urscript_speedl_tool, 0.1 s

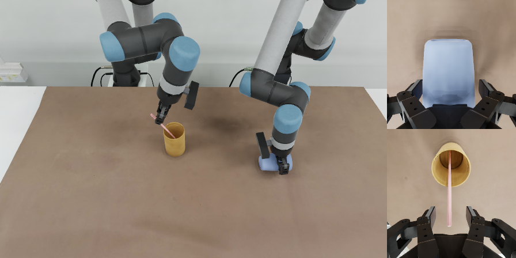R -104 658 534, -31 95 6, -16 1 -99, 48. L 333 841 454, 18 98 2, -8 -1 100, 85. Camera 870, 1 81 58, 100 -1 0

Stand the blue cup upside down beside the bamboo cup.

speedl(in_tool([0.000, 0.000, 0.000, 0.00, 0.00, 0.00]), a=5) # right
rq_move(111) # right
speedl(in_tool([0.008, 0.000, -0.001, 0.00, -0.34, -0.01]), a=5) # left
rq_move(0) # left
